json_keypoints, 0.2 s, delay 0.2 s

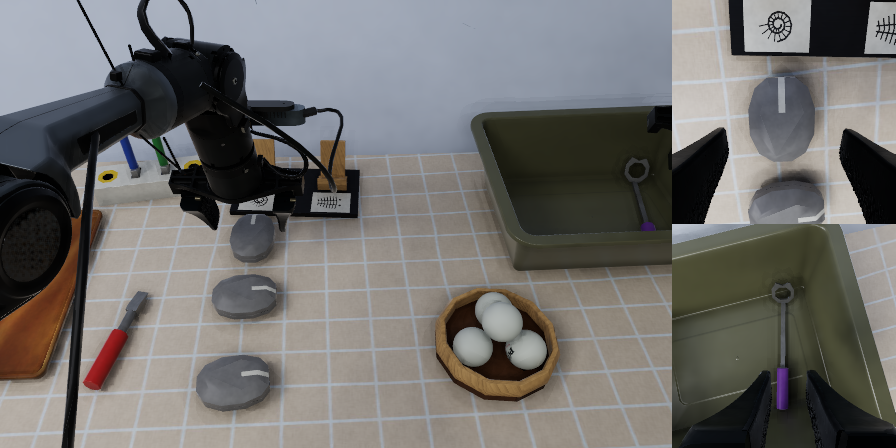R 493 -364 126, 40 -8 -91, -20 -98 0, 27. L 482 139 56, 18 -3 -98, -7 -100 2, 76. Camera 10 27 525, 70 1 -71, -1 -100 -2
{"right": {"points": [444.2, -354.2, 235.8, 497.4, -340.8, 126.6, 488.1, -386.8, 126.4]}, "left": {"points": [460.2, 142.4, 173.5, 478.9, 90.7, 56.5, 485.7, 186.8, 54.8]}}

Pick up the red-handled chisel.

{"right": {"points": [444.2, -354.2, 235.8, 497.5, -340.3, 126.6, 488.0, -387.2, 126.4]}, "left": {"points": [473.3, 139.8, 139.1, 487.1, 90.2, 20.3, 490.8, 187.5, 19.9]}}
